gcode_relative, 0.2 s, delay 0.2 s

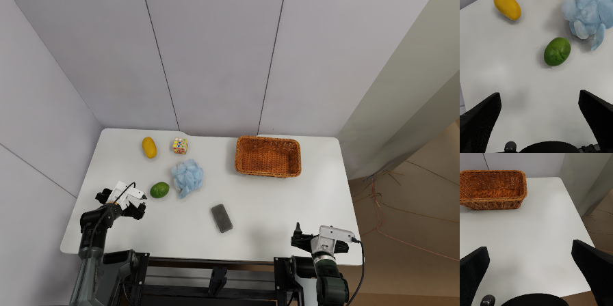R 107 -328 239, 80 -11 -59, -10 -99 5, 100. L 202 311 183, 56 2 -83, -31 -92 -23, 100. Camera -107 -45 1060, 51 0 -86, 3 -100 2

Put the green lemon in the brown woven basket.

T2 G91 G1 X23.1 Y-8.5 Z-26.4 A-3.8 B5.5 C-9.1 S99.8
